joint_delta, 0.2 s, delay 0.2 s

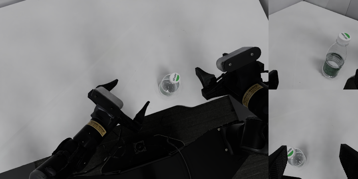R joints 57 45 -45 -35 64 53, 201 -219 302, 71 13 -69, 17 -99 -1, 70. L joints -61 77 -31 -13 -16 8, 209 -8 208, 49 -74 -46, -80 -59 9, 99. Camera 106 11 864, 17 -5 -98, -30 -95 0

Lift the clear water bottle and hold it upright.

R617605456426492615491 L380798485479182490500
